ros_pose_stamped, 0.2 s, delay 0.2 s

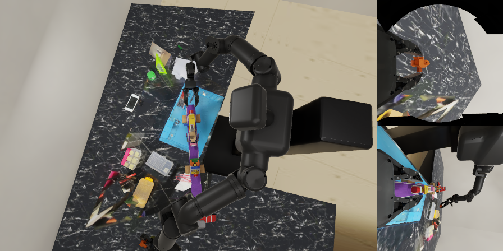R 304 -133 124, -27 96 -11, 96 27 0, 47. L 402 734 29, 50 29 -82, 71 -67 19, 62. Camera 245 211 1259, 4 -19 -98, -98 -21 0
right_pose: {position: {x: 0.3044, y: -0.1334, z: 0.1235}, orientation: {x: -0.451, y: -0.593, z: -0.401, w: 0.533}}
right_gripper: {position: 0.0468}
left_pose: {position: {x: 0.4024, y: 0.7344, z: 0.0288}, orientation: {x: -0.864, y: -0.404, z: -0.300, w: 0.029}}
left_gripper: {position: 0.0624}

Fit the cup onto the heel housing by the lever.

right_pose: {position: {x: 0.3043, y: -0.1332, z: 0.1235}, orientation: {x: -0.451, y: -0.593, z: -0.401, w: 0.532}}
right_gripper: {position: 0.0470}
left_pose: {position: {x: 0.4028, y: 0.7342, z: 0.0288}, orientation: {x: -0.864, y: -0.404, z: -0.301, w: 0.029}}
left_gripper: {position: 0.0426}
